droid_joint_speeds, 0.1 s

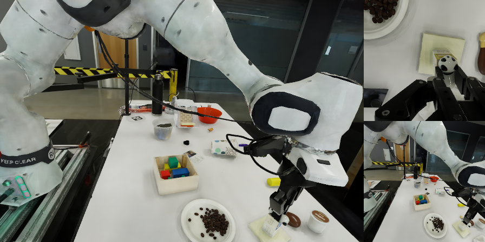R joints -10 43 -11 -84 9 126 42, 682 -233 87, 0 0 -100, 90 44 0, 23. Camera 351 -505 463, 18 90 -40, 98 -16 9

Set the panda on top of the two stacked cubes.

[0.01, 0.02, 0.00, 0.01, -0.02, -0.07, 0.03, 0.38]
